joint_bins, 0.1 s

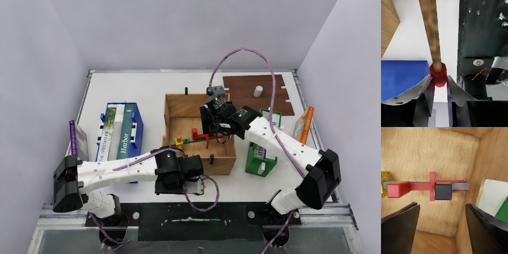R joints 44 86 77 -44 20 24, 301 -86 188, 65 13 -75, 21 -98 1, 59. L joints -75 84 68 -75 -4 18, 77 112 127, 6 3 -100, -100 4 -5, 19. Camera -162 15 944, 51 -1 -86, -1 -100 0

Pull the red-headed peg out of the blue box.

128 128 128 128 128 128 177 128 138 129 132 128 126 0
